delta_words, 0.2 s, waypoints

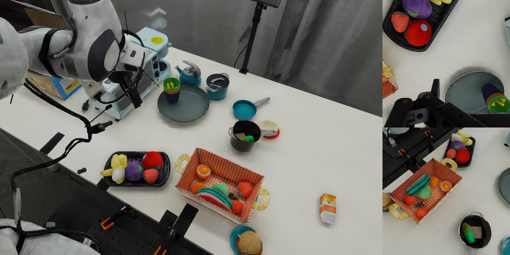R -194 551 539, 2 99 17, -55 -13 82, 88. Camera 871, 0 80 60, 100 0 0

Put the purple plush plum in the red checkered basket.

R left 7 down 106 near 44 tipnear 4 cw 17 tipleft 3
